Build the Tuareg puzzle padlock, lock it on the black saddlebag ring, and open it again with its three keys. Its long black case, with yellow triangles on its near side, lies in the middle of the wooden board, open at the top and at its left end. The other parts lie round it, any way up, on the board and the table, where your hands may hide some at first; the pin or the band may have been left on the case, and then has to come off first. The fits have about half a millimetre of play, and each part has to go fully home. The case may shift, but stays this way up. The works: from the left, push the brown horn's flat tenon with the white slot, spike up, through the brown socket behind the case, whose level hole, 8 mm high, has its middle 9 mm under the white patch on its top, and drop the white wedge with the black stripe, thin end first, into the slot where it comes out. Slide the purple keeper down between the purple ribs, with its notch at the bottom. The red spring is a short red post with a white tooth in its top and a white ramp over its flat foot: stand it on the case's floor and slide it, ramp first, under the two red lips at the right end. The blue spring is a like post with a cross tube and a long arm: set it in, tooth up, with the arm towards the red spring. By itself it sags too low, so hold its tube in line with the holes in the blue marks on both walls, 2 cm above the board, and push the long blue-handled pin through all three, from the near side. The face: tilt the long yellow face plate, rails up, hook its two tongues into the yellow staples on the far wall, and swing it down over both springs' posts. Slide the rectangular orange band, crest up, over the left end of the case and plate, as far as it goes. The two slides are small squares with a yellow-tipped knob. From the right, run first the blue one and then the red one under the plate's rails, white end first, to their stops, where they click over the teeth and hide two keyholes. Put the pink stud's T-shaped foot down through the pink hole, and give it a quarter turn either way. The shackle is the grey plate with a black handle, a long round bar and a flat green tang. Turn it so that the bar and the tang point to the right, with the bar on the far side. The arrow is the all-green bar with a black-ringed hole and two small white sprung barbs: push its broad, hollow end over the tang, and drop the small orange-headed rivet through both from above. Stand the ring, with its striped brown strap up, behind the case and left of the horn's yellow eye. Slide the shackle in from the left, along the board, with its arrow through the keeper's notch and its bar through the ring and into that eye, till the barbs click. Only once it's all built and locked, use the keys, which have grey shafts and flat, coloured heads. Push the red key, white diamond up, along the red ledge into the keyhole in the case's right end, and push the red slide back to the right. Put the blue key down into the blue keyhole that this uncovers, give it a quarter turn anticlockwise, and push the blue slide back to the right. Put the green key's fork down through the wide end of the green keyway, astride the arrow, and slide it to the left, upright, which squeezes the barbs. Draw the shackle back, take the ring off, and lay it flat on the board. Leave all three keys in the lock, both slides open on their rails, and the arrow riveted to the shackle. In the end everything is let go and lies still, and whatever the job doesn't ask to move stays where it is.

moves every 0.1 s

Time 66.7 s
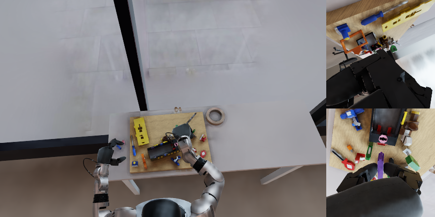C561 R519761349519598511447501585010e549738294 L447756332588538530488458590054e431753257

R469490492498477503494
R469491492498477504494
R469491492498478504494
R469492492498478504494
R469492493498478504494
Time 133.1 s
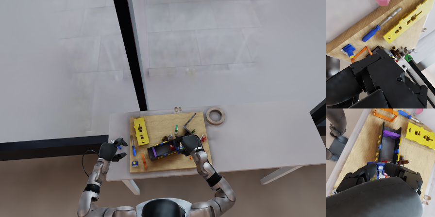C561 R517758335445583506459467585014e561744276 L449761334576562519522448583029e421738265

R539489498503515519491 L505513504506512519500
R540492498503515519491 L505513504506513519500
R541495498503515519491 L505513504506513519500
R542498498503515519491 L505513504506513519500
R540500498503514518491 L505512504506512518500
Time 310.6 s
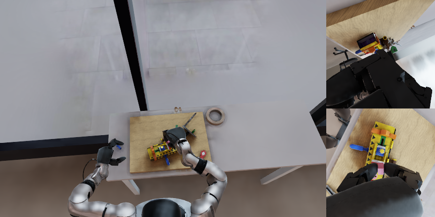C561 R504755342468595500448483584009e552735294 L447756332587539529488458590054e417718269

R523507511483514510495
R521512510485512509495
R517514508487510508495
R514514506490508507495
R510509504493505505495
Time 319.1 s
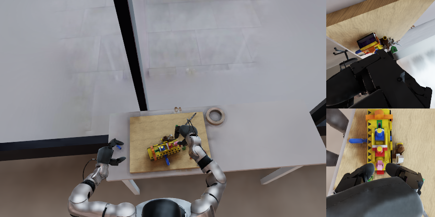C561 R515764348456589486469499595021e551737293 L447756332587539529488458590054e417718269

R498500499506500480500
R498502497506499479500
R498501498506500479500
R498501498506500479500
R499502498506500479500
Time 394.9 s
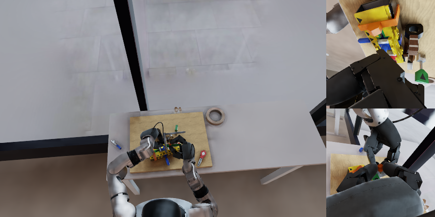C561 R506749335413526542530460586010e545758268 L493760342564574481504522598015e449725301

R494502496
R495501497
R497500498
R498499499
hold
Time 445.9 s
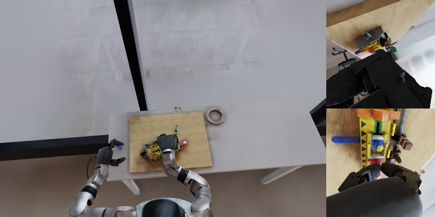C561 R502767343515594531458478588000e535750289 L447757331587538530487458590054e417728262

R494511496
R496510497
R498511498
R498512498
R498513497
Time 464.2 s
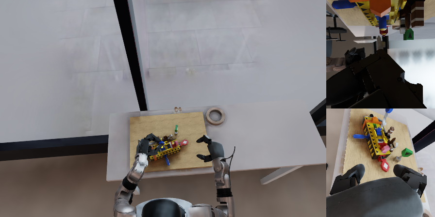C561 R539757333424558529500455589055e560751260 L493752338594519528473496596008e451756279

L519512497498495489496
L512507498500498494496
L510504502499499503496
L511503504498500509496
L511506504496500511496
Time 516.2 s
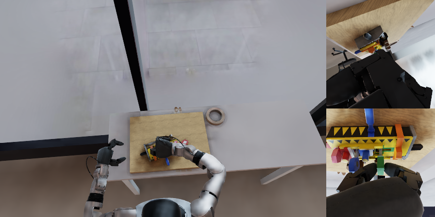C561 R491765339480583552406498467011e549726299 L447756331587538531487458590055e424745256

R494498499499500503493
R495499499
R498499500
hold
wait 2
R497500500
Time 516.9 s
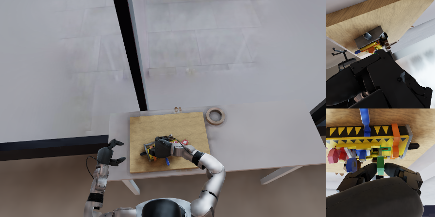C561 R490765339478583551406496467011e548727299 L447756331587538531487458590055e424745256

R495500499500500502493
R496500499
hold
hold
hold
R498499500500500501493
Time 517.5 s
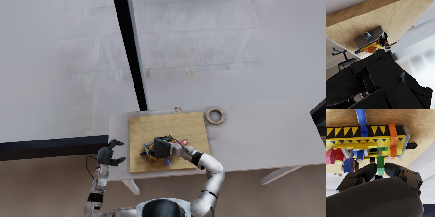C561 R489765339477583551406494467011e548727299 L447756331587538531487458590055e424745256

R496500499499500503493
R497500499
hold
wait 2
R499499500
R498500499500500502493
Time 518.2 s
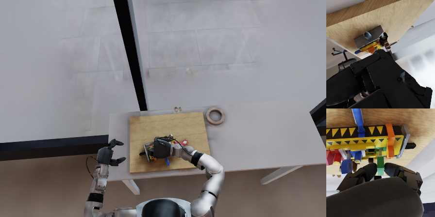C561 R488765338475583550406491468011e548728299 L447756331587538531487458590055e424745256

hold
hold
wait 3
R498500499499499501493
R498500499499499502493
hold
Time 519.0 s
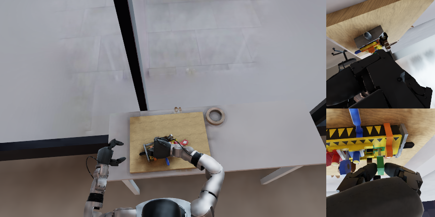C561 R487765338473582550406489467011e548729299 L447756331587538531487458590055e424745256

hold
hold
hold
R501500500500500500522
R503500501500500500522
R503501501500500500515
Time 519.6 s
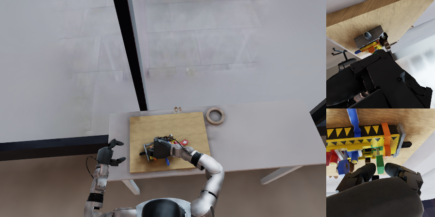C561 R487765338471582549407487466018e548729299 L447756331587538531487458590055e424745256

R504502502500501499511
R505502503500502498508
R505502503500502498507
R505502503500502498506
R505502503500502498505
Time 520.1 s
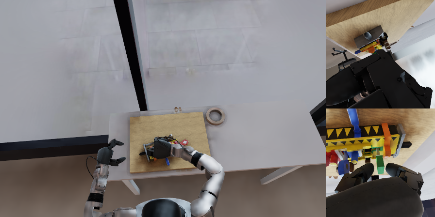C561 R487765338471582549407487466022e548729299 L447756331587538531487458590055e424745256

R504502502500501498505
R503501501500501499505
R502501501500501499505
R501500501500500500505
R500500500500500500505
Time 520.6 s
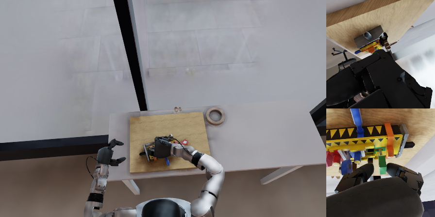C561 R488765338473583549406488468023e548728299 L447756331587538531487458590055e424745256

R499500500500500500505
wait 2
R502488496 L508508502495498503472
R505476493 L515516504489495506472
R511474492496504506535 L521521505485493508481
R514480493492508511535 L522523505484492509491
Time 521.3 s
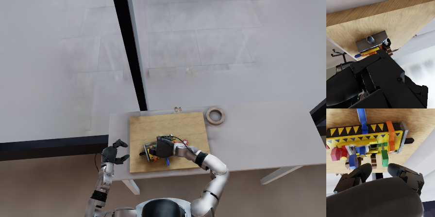C561 R492759337472583548405485471035e553726297 L452761333583547530484468593032e425746259

R517490496488512514528 L522524504483492509500
R518494498488513514518 L521525503483491509500
R519496499488514515512 L521526503483491510500
R519496499488514515509 L520526503483491510500
R519496499488513515507 L520526503483492510500
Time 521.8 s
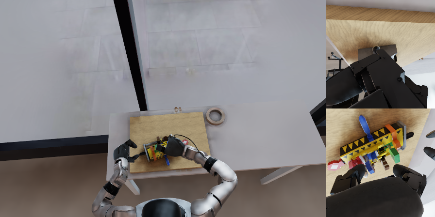C561 R501758336464586538407463497053e560727291 L462770335574562525475490596031e430749270

R519495499488513515506 L519526502483491511500
R520496499488514515505 L510518501489494508500
R519496499488514516505 L501510500495497506500
R519496499488514515505 L497504500499499503500
R520496499488514515505
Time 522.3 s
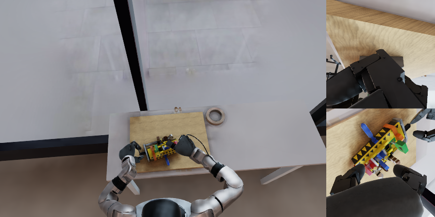C561 R510758335454584530419447525054e565728284 L466776335568570521470501595031e436750276

R521497499488514515500
R521497499488514515500
R520497499488514515500
R520497499488514515500
R521497499488515514500
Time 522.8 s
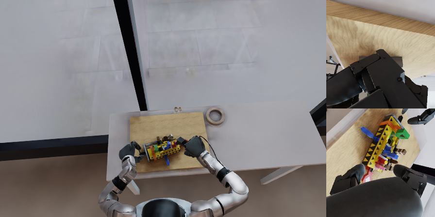C561 R519758335443578525440439552054e569727278 L466776335567571521470500595031e436750277

R522497499488515514500
R521497499488514514500
R521498499488514515500
R522498499488514515500
R522498499488515514500
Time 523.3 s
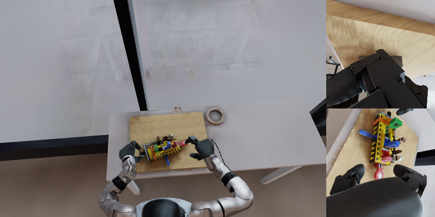C561 R529758334432570524467442575055e572726273 L466776336567571521470500595031e436750277

R515498500493510509500
R513498499493508508500 L500500500
R514499499493508508500
R515500498492509508500e503500491 L500499500
R510500499495506505500
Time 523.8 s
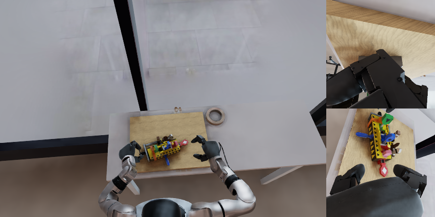C561 R534757334427563526485449585055e573725270 L466776336567571522470500595031e436750277

R509499500497505504500
R508498500497504504500
R510500498495505505500
R511500499495506505500
R511500499495506505500
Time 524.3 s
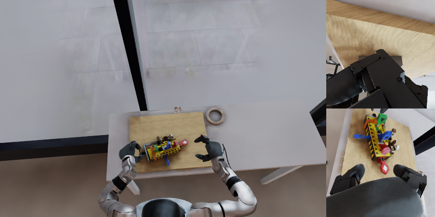C561 R537757334424559527496453588055e573725269 L466776336567571522470500595031e436750277

R508500499497504503500
R506501499
R504501499
R504501499
R504501499
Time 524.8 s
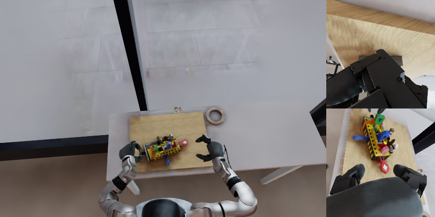C561 R539757334423558528499455589055e574724268 L466776336567571521470500595031e436750277

R503501499
R502501499
hold
hold
hold
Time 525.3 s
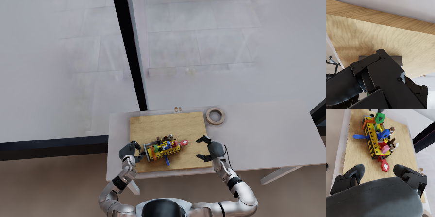C561 R539757334424558528499455589055e574724268 L466776336567571521470500595031e435750276

hold
R493499500502494494468 L492493498506503497530
R485498501505488489468 L484485496511505494530
R480497501507484486477 L481478495515508492523
R477499500507483486489 L484474497517509490515
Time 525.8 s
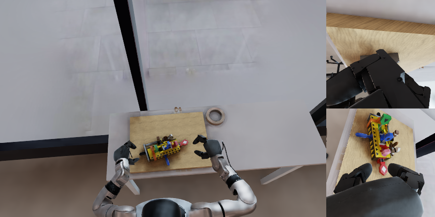C561 R535755334428565523482450585029e573724270 L460772334571565526475490596048e430749269

R477499500506483486500 L484473497518509490511
R476499500506483485500 L483473497518509490508
R477500500507483485500 L480473497518509490507
R477500499507483485500 L479473498518509490506
R478500500507483486500 L478473497517508490505
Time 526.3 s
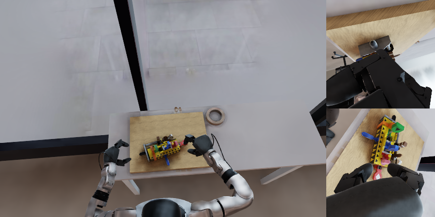C561 R525754335439578514451448570027e571725276 L451762332582548530485468594053e425746259

R478500500507483486500 L478474496517508490505
R478500501507483486500 L484483497511505493505
R478501501507483485500 L491491498506502496505
R478502501507483485500 L496497499502500498505
R478502500507483485500 L497499499
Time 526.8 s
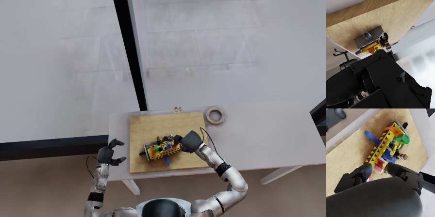C561 R515753335454588510425455548027e567725283 L447756332587539530489457590053e424745256

R479503501507484485500 L497500499
R479503501507484485500 L498500499
R478504501507484486500
R478504501507483486500
R479505501507483485500
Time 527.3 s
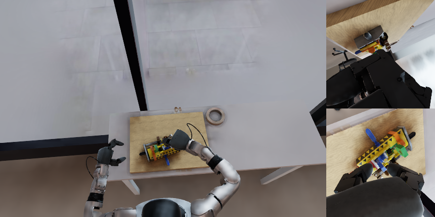C561 R506754336470595511408469522027e561724291 L447756331587538530488457590053e424745256

R479506501507483485500
R479506501507483485500
R479506502507483485500
R479506502508484485500
R479507502508484485500
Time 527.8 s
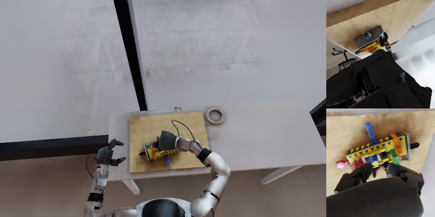C561 R496757336488598517401489494027e552723298 L447756331587538530487457590053e424745256

R481506502507485486500
R484505501506487488500
R487504501505489490500
R491501501504493495500
R492500501503494496500
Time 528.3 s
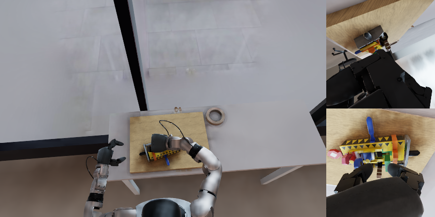C561 R491759337499597524403505478027e544721302 L447756331587538530487457590053e424745256

R490500500503494496500
R489499501504493495500
R489499501504493495500
R489499501504492494500
R491499501503494496500
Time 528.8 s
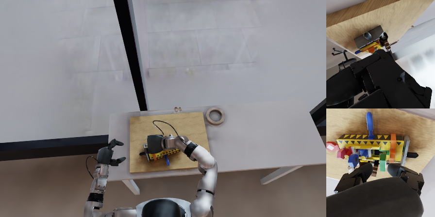C561 R487760337504596528406513469027e539720304 L447756331587538531487457590053e424745256

R495499501501497498500
R497498500
R496497500
R495496499
R495497500
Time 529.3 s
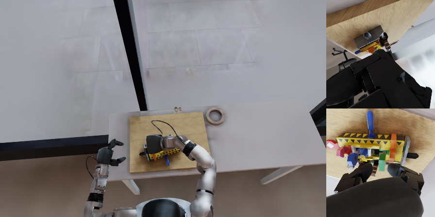C561 R487760337505596528406514468027e538719304 L447756331587538531487457590054e424745256

R496497499
R498498500
hold
hold
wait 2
R500506501
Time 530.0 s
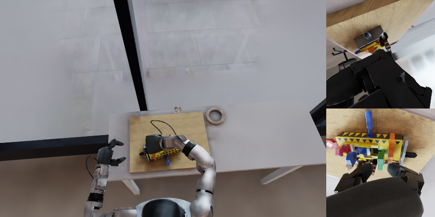C561 R486760337504596528407514467027e538719304 L447756331587538531487457590054e424745256

R501511502
R502514503
R503515503
R502513502
R502510501
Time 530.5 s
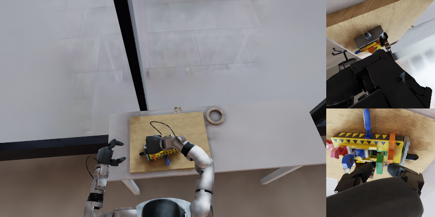C561 R486764338504596529406514467027e536721304 L447756331587538531487457590054e424745256

R503509501
R502510500
R502511500
R502510500500500499489
R502508500500500499489
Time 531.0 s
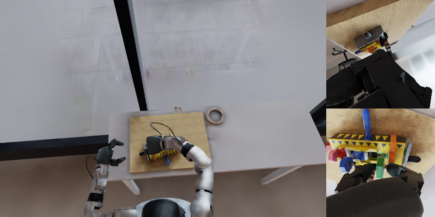C561 R486767338504596529406514467022e536722304 L447756331587538531487457590054e424745256

R502505500500500499478
R502504499500500499482
R501503499500499500492
R501503499500500500492
R502503499500500499492
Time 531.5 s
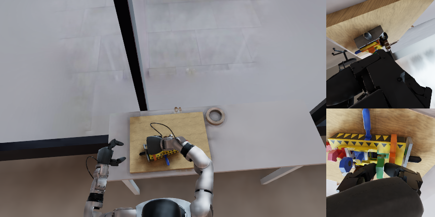C561 R486767339504595530406514467012e536722304 L447756331587538531487457590054e424745256

R502503499
R502503499
R502503499
R502503499
R501503499
R504502500498500503493
R506501501497500506493
R507500500497499509493
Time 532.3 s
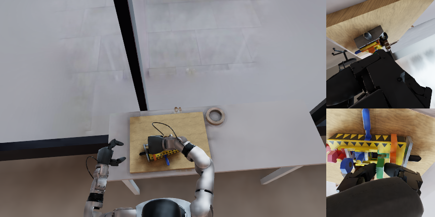C561 R487767339499596528406508467012e537722304 L447756331587538531487457590054e424745256

R507500500497499509493
R505500500498499506493
R502500500498500503493
hold
hold
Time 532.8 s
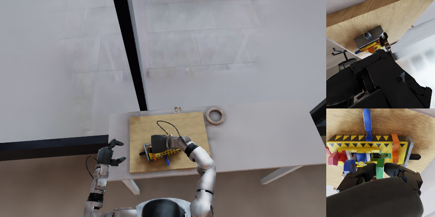C561 R489767339492596526406501467012e538723304 L447756331587538531487457590054e424745256

hold
R502499500
R504499500
R505499501499499501493
R506498501
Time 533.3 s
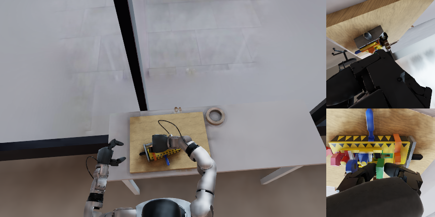C561 R490767340492596526405501467012e539723304 L447756331587538531487457590054e424745256

R504499500
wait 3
R497498500500500502493
R494497499
R492496499499500503493
R490496498499500504493
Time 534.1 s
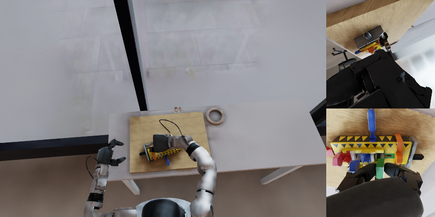C561 R491767340491596525405500468012e539723304 L447756331587538531487457590054e424745256

R492496499499500504493
R494496499500500503493
R495496499
R495496500
R496496500
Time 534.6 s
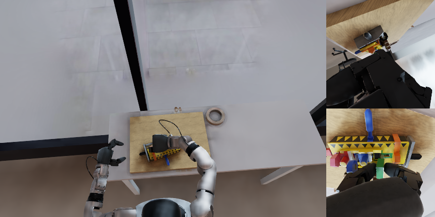C561 R490767340490596525405499468012e539723304 L447756331587538531487457590054e424745256

R496496500
R496496500
R497497500
R497497500
R497497500
R497498500
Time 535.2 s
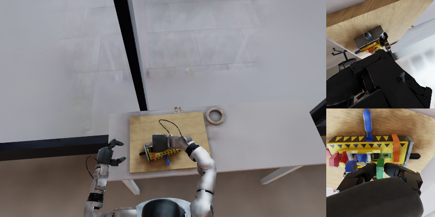C561 R490767339490596524405498468012e539723304 L447756331587538531487457590054e424745256

R498498500
R499498501
R496499500500499502493
R494500499500500503493
R496500500
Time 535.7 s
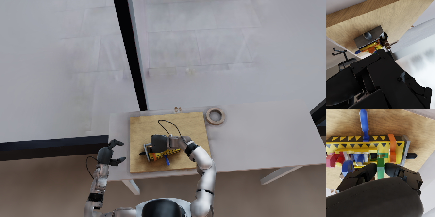C561 R488767339487596524406495467012e538723304 L447756331587538531487457590054e424745256

hold
hold
hold
R498501500499500501493
R497502499499500503493
R498502500
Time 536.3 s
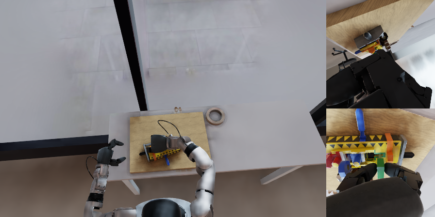C561 R487766339484596523406493467011e538724304 L447756331587538531487457590054e424745256

R500502500
R501502500
R502502500
R501502500
R501502500
R502502500
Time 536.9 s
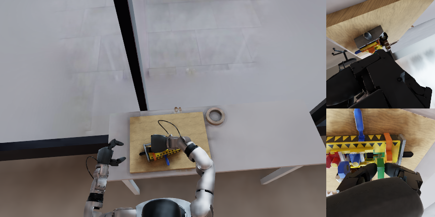C561 R487766339483596523406491467011e538724303 L447756331587538531487457590054e424745256

R502502500
R501502500
R502502500
R501502500
R501502500
R501502500
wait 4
R500502499499500501493
hold
